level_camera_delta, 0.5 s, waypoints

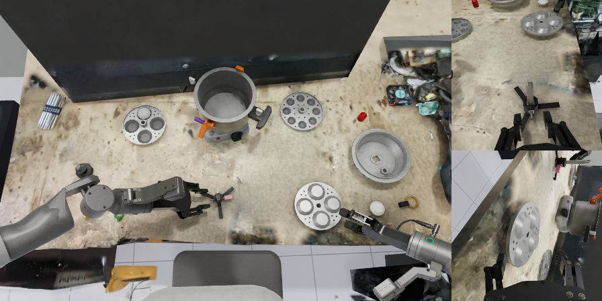R 291 790 110, -75 48 45, -42 -87 25, 71. L -57 805 163, 86 50 12, 15 -1 -99, 32. Camera 849, 0 94 34, 100 0 0

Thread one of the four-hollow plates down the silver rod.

R490512507500501501501 L500500500500500500499
